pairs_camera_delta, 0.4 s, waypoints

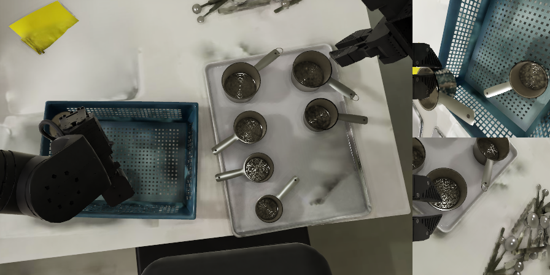R 282 -181 793, -31 -2 95, 62 -76 18, 19. L -259 -31 765, -35 -28 89, -87 46 -20, 9. Camera 862, -4 -19 -98

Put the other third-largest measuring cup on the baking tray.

R: position x=+125 y=+0 z=-7 rotation rx=+0.0 ry=-0.1 rz=-0.1 grip=+1 | L: position x=+125 y=+14 z=-32 rotation rx=+1.3 ry=+7.0 rz=+26.2 grip=-9
